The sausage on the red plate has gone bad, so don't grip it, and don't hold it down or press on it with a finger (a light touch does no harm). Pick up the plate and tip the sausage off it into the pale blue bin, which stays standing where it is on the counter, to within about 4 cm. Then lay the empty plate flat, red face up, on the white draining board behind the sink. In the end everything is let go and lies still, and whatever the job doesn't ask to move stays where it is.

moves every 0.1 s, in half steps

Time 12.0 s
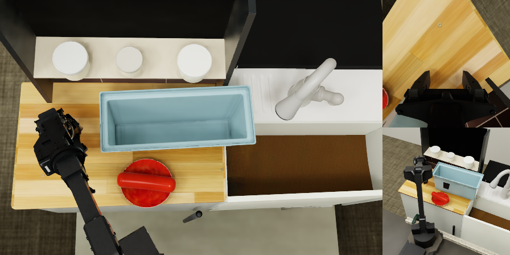C576 R456705294496599511428490569056

R507498490501488494500
R518498482498478486500
R528494467498462477489
R530486457501448471489
R536486446497440465484
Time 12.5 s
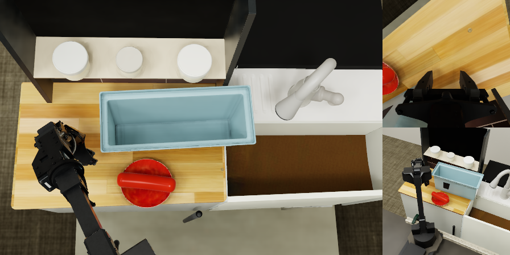C576 R461704288509599513411502545044

R538486445496434462489
R540486446498434463486
R541486449497434465490
R545490451497434465489
R549492451497434465493
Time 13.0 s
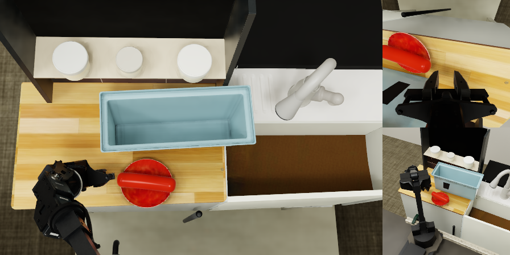C576 R472702275528593524406532485025

R548498452497432465495
R547502454498432468500
R543508463499436470500
R543512468500442473500
R533512478499456479500
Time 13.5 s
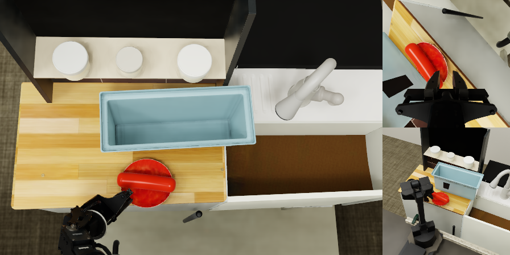C576 R483704265533585541440552440022

R525510486499468484500
R512506495500482491500
R505502498499494497500
hold
R501498503
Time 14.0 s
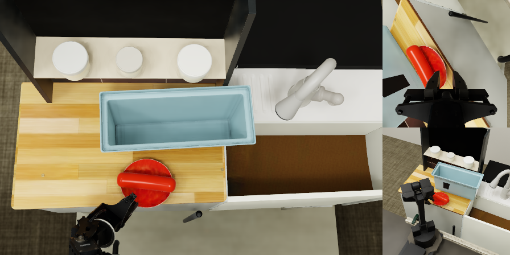C576 R485705263532584544449554434022

R503498504
R503498504
R507506504
R512514508
R512516508
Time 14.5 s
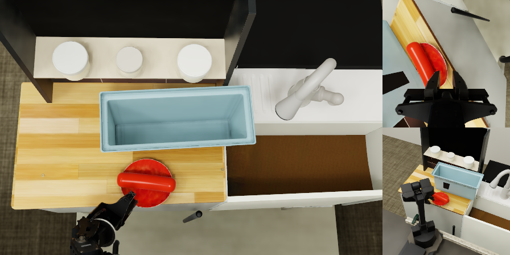C576 R485705264530583546452555432022

R515516505
R515516510498504499494
R516514512499504497494
R516510512
R513510511
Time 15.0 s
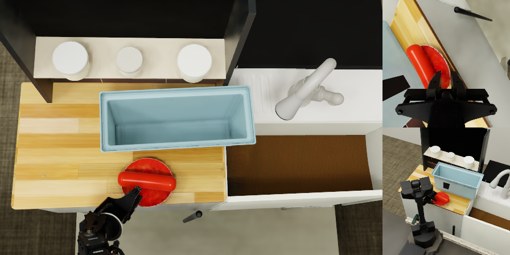C576 R487708267530583547452556432017

R510508507
R509512504
R507516504
R505516503
R506512501498502499483
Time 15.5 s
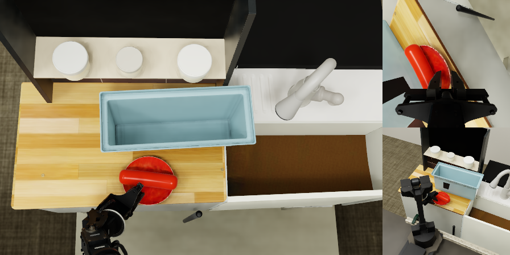C576 R488709269530582548452557433016

R505510498496502500483
R505508498496504498491
R505508498496504498491
R505508498496502498491
R505508498
R506506496
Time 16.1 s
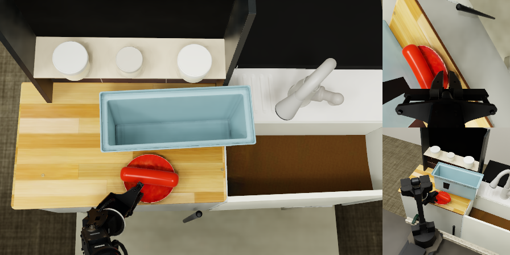C576 R488709269530582548451557434009

R504506497
R504504497
R504504497
R502504496
R504504497
hold
R504502497
R504502497
R504504497
hold
R500494496504502496491
R499488493512502490491
R496480489520498483491
R496472489526496479491
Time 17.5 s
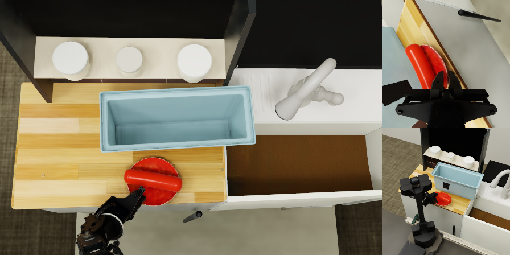C576 R490709267538576552452565441008

R489466490524494483492
R487462491521494486493
R487462494515494492494
R488464496512494499495
R489474499509496500495
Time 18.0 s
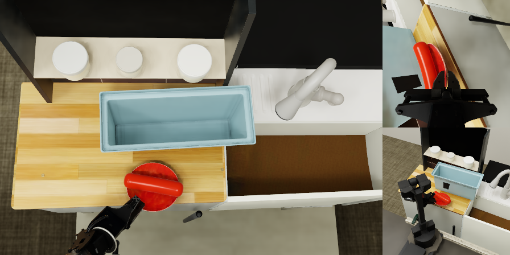C576 R490704265545567559461574446005

R490482502508498502495
R492486503505498503495
R492484503505498503495
R494484504506498501495
R494486504506498501495
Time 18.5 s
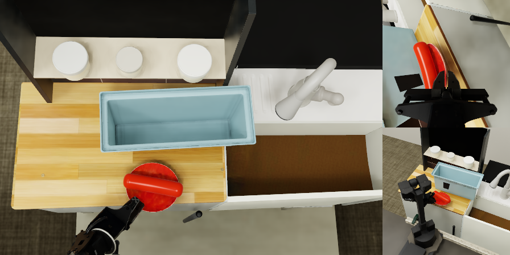C576 R489703265545566560461575446005

R495490502
R496492503
R499496502
hold
hold
R504478497505498498495
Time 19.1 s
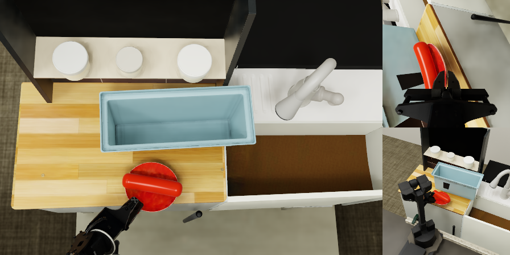C576 R489703265545566561461575447005

R508460493509498496495
R519434485512496495495
R526414479512494495495
R531406482509492500495
R532406489504490504495
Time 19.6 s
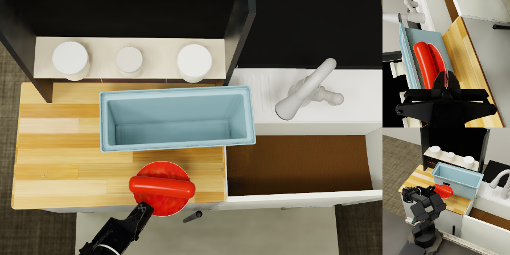C576 R495683261545557569472582450005

R533418514504488506495
R531430537504484509495
R527460545503488508495
R522478542506494505495
R517490538504494502495
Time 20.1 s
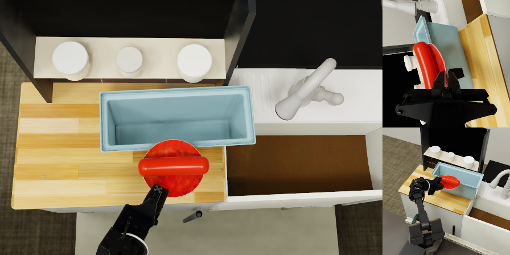C576 R500672268533558574476581447005

R514490531502494501495
R512492526502496501495
R505496516
R504498515501498503495
R503498517502496501495
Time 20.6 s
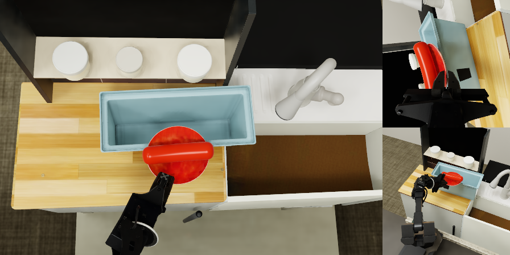C576 R502669273530557577478582448005

R505498518502496501495
R504502520499494502495
R504500520
R505500513
R500502509
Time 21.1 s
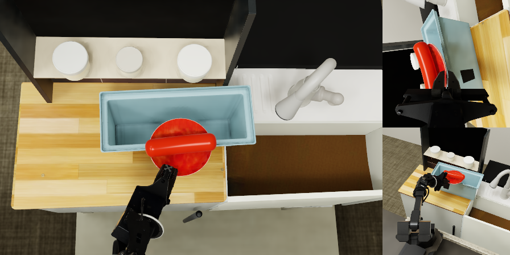C576 R503669275528556578480583447005

R499500506
R497500505
R497502505
R497500505
R498502504
hold
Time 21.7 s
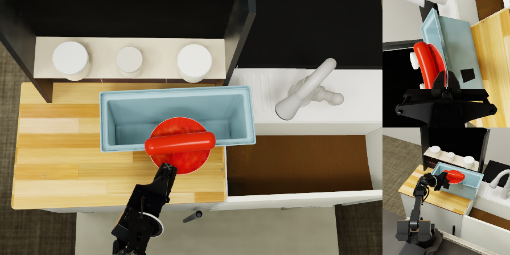C576 R503669276527557578480582447005

hold
hold
hold
R502496501494498499495
R504494500487498498495
R507490499477502497495
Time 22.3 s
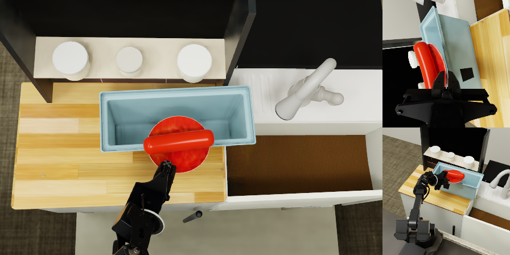C576 R502668276525562575481579441005

R510488498469504496495
R508486502464504496495
R508488502462504495495
R506488505464504496495
R504490504462502497495
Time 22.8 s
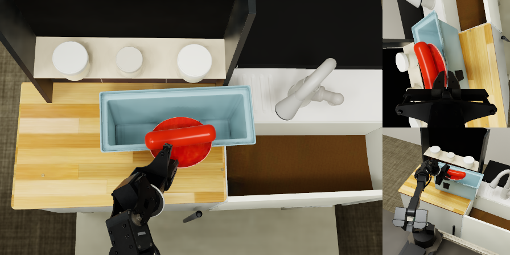C576 R503665277528580552484558420005

R503490508462502497495
R502492510462504495495
R502492514462502495495
R500492513462502497495
R501496512470504497495
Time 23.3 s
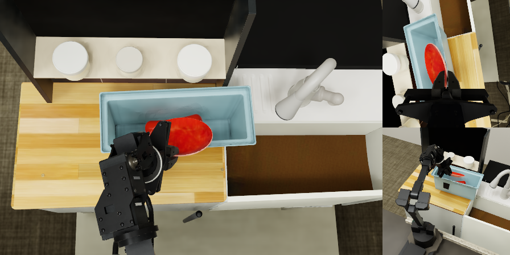C576 R503661281532591526485532406005

R501500507479502498495
R502502501487500500495
R502502496494502499495
R501502494
R501502494
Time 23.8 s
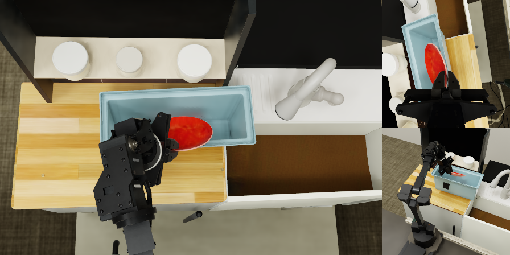C576 R503661282532592520485526405005

R501502494
R501502494
R500502496
hold
hold
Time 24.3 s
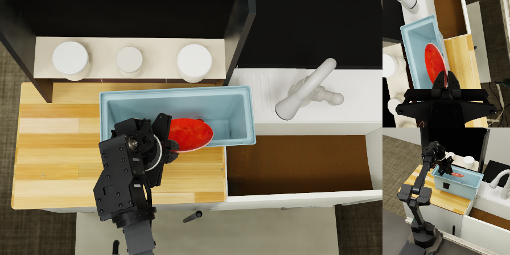C576 R504661281533593519485525404005

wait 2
R521502499504502496495
R542502501509504491495
R576502500519510485495
R601498503529514478495
R614496496532516476495
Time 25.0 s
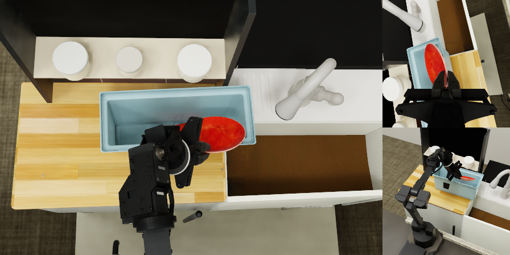C576 R518664282545586525483536408005

R614494494535514475495
R616498486532514476495
R616498482532512476495
R610506476530506475495
R605512472527502478495
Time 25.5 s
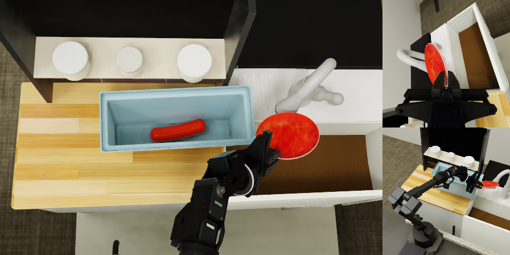C576 R546665281563564544489563423005

R588522470523494485495
R578528469520490487495
R562534475514484494495
R549540482510478498495
R538544492508470506495
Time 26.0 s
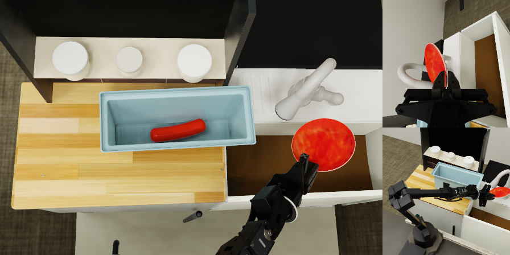C576 R561671278557550565509576435005

R530552499505464513495
R523554503498462521495
R518554504497460523495
R511546510501458525495
R504548511497456528495
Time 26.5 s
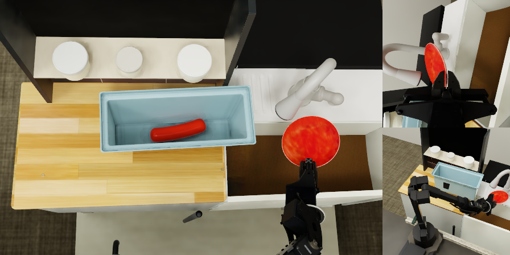C576 R563683280523556579518578440005

R495550520495456529495
R489548526497456530495
R478552545498456526495
R471556559499460524495
R462558573499466520495
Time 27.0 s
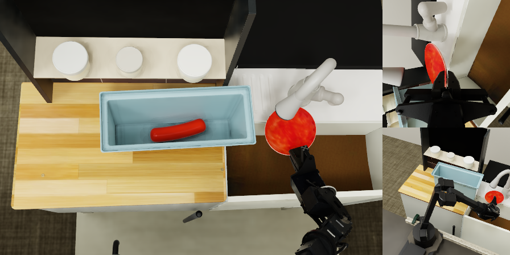C576 R561697290479559578522581445005

R454560584502468514495
R456546581502478510495
R457536573503486508495
R464520558503492504495
R473512545
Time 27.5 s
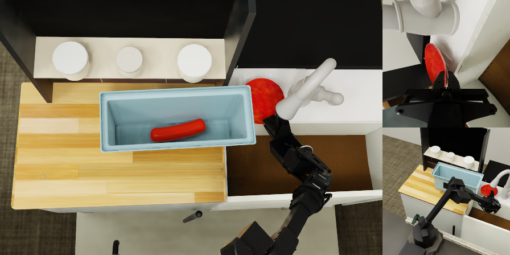C576 R552706306464556574523583449005

R483510530
R489512517
R493512510
R496508507
R497502505
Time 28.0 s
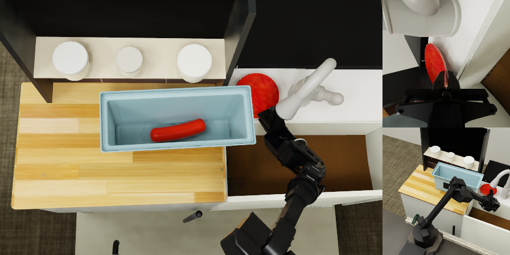C576 R550709309463556574523583449005

R496498504
R496498504
R496498503
R498498504
R496498503
R498498504
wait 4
R500498500500500500509
hold
R501496498500500500514
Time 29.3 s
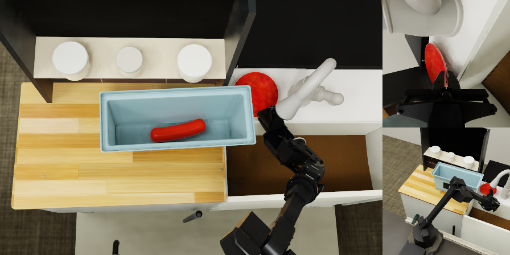C576 R550709310463556574523583449005

R500494496500500500506
R504494488500500500507
R509494482
R514492467498498499513
R519490453497500501512
